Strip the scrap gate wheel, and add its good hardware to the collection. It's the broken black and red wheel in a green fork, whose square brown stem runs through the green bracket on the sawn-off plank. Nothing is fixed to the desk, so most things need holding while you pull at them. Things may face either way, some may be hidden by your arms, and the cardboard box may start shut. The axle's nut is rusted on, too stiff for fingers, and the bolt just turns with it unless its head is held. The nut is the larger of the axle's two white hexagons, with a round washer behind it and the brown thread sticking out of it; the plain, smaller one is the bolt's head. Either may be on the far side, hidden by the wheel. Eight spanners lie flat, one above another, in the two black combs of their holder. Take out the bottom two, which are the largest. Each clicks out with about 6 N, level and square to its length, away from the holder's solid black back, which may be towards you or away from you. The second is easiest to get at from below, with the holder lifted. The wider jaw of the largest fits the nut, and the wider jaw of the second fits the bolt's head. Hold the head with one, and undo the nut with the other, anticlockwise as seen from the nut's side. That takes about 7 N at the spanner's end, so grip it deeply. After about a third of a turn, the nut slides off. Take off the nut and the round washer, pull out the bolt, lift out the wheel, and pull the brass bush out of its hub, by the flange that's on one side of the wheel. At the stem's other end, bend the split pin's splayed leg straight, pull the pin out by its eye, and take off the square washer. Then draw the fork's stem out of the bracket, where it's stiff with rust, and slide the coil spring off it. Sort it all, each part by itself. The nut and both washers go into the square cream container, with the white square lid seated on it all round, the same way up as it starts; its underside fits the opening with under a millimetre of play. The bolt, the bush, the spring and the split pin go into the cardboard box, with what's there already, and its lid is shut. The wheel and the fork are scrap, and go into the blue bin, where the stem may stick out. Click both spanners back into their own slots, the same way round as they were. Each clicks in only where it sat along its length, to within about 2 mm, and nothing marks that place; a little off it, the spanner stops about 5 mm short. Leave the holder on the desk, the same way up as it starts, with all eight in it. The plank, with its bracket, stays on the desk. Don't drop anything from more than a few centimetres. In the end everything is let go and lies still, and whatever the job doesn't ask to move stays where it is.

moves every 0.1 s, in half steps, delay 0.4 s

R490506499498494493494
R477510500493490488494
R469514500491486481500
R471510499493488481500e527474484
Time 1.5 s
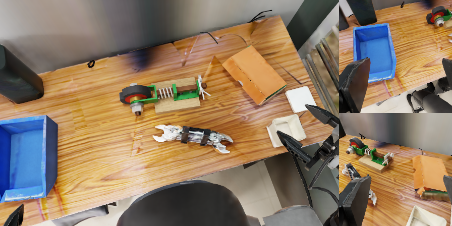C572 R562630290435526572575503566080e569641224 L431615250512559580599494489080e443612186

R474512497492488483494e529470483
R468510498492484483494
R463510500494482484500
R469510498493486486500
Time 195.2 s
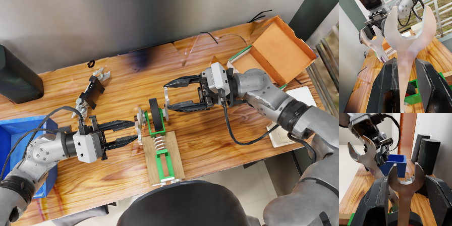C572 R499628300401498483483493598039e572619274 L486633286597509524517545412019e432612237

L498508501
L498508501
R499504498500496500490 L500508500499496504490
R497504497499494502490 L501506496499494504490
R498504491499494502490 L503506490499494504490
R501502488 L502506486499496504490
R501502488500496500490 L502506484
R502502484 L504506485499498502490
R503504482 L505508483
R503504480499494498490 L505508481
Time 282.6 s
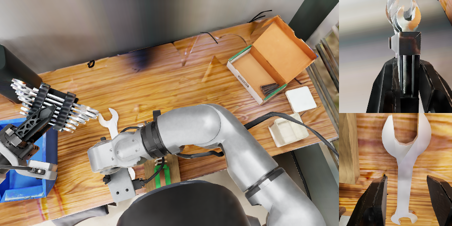C572 R471670274497599515405502470043e515607279 L450620291564506577482598508019e429604219

R505506497
R505506497
R505506497
R505506497
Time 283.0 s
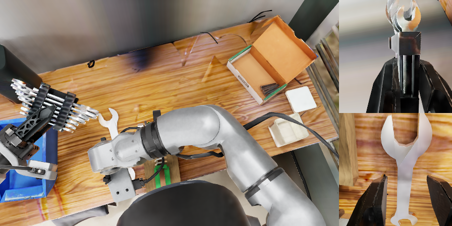C572 R471671274497599515405502470043e515607279 L450620291564506577482598508019e429604219

R503504497
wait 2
R502506499
R502510499
R500510500
R500510500
R500510500
R502510501
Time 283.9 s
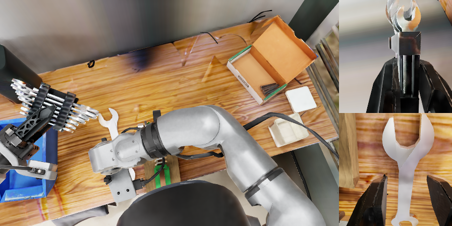C572 R472672274498599515405502469043e515608279 L449620291564506577482598508019e429604219

R499510502
R500500500
hold
R502498499
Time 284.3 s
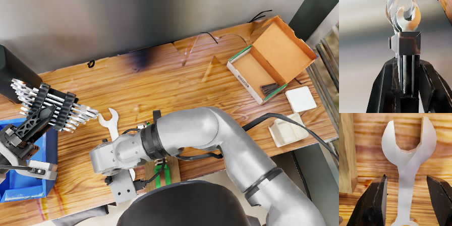C572 R472673273498599515405502469043e515608278 L449620291564506577482598508019e429604219

R502500501
hold
R499500502500500500460
R499500502500500500460
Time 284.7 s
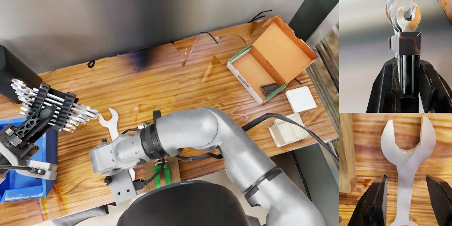C572 R472673273498599515405502469042e514608278 L449620291564506577482598508019e429604219

R502500501500500500472
R500500500500500500484
R500500500500500500484
R501500502500500500484
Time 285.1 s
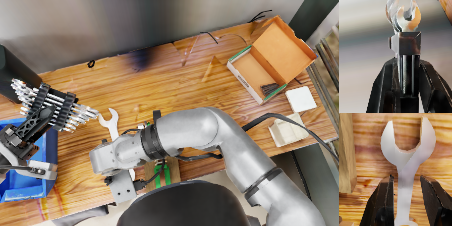C572 R472673273498599515405502469023e515608278 L449620291564506577482598508019e429604219

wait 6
R500488500
R500476500
R498464499
R495460497
R495460497
R495460497
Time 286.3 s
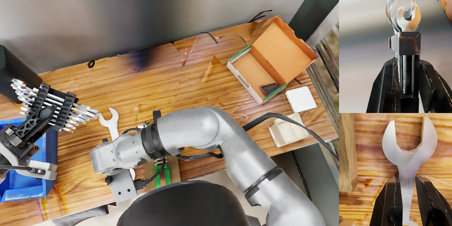C572 R472673274498599515405503469017e515608279 L449620291564506577482598508019e429604219

R495460497
R495464497
R497464495497500505490
R499462496496500507490
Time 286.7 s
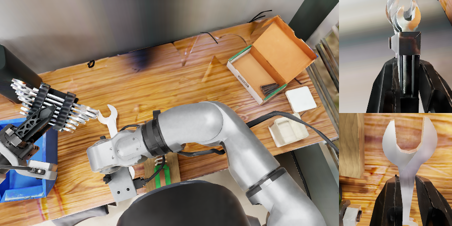C572 R472667274498599516405503468017e516605280 L449620291564506577482598508019e429604219

R501460496497500510490
R500460494497498510490
R502460494497498510490
R498468493496498507490e511472505
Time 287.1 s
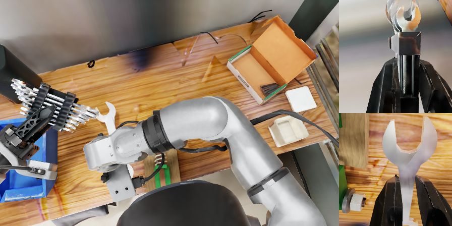C572 R473662274497599515405502468017e517602281 L449620291564506577482598508019e429604219

R504472493494498515490e526474511
R510474492492496523490
R522474494491494527490
R511482489492494521490
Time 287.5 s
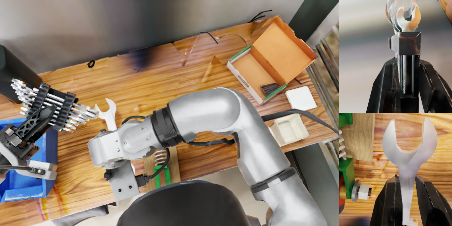C572 R474656274493599514405498468017e521598283 L449620291564506577482598508019e429604219

R506478487492492523490
R507474489491492527490
R514468493492492531490
R505474489493492525490
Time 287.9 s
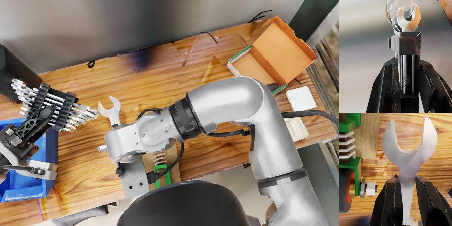C572 R477653274483598509407487467017e528595286 L449620291564506577482598508019e429604219

R506474485493490525490
R507472488493492527490
R515468492492492531490
R505474489494492523490
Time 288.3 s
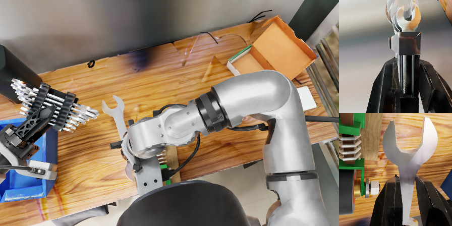C572 R481650274470595504410473466017e538595288 L449620291564506577482598508019e429604219

R505474489494490523490
R507472489493490527490
R516468494492492531490
R507474489495492526490
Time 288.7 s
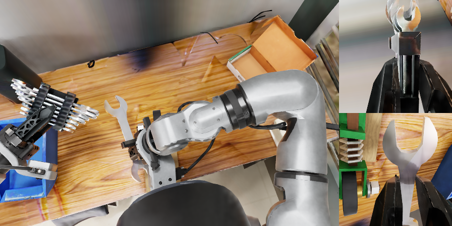C572 R484647273457590498415460466017e547596288 L449620291564506577482598508019e429604219

R507472488495490526490
R509470488493490527490
R517468492492492531490
R507474489494490523490
